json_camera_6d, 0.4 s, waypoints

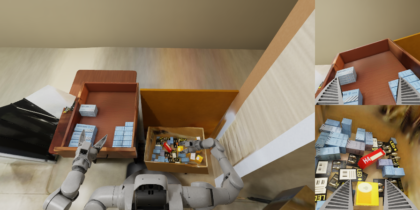R 195 379 1479, -62 30 72, 4 -91 41, 65. L -361 168 980, 0 -55 84, 95 25 17, 119. Camera 1136, 2 -57 -82
{"right": {"position": [0.195, 0.379, 1.479], "rotation": [-0.783, -0.280, -0.555, 0.036, -0.912, 0.409], "gripper": 0.065}, "left": {"position": [-0.361, 0.168, 0.980], "rotation": [0.307, -0.797, -0.520, 0.952, 0.255, 0.171], "gripper": 0.119}}

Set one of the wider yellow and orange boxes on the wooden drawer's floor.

{"right": {"position": [0.185, 0.388, 1.501], "rotation": [-0.782, -0.282, -0.556, 0.042, -0.914, 0.404], "gripper": 0.066}, "left": {"position": [-0.361, 0.168, 0.980], "rotation": [0.307, -0.797, -0.520, 0.952, 0.255, 0.171], "gripper": 0.119}}
